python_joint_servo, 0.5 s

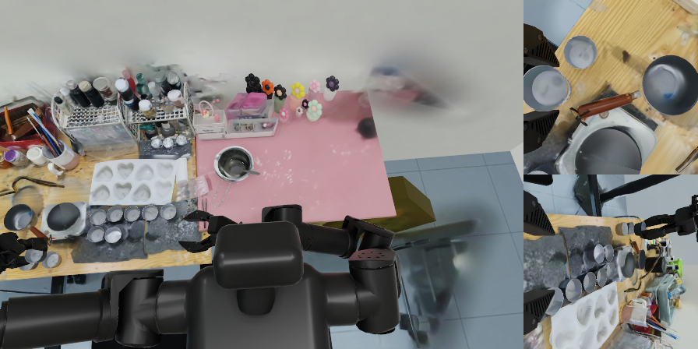R joints -24 -27 66 -136 -36 50 -4, 230 212 107, 17 87 -46, 98 -19 0, 66. L joints -11 127 -63 -92 134 39 -5, 195 679 79, 9 5 -99, 60 -80 1, 53. Camera -24 -9 1160, 38 -2 -93, -6 -100 0
right.servo_j([-0.413, -0.465, 1.147, -2.368, -0.623, 0.876, -0.072])
right.gripper.move(0.066)
left.servo_j([-0.195, 2.211, -1.097, -1.611, 2.344, 0.674, -0.090])
left.gripper.move(0.053)

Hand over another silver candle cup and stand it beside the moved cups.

right.gripper.move(0.067)
left.servo_j([0.219, 1.835, -0.658, -0.759, 2.162, 1.013, -0.329])
left.gripper.move(0.049)
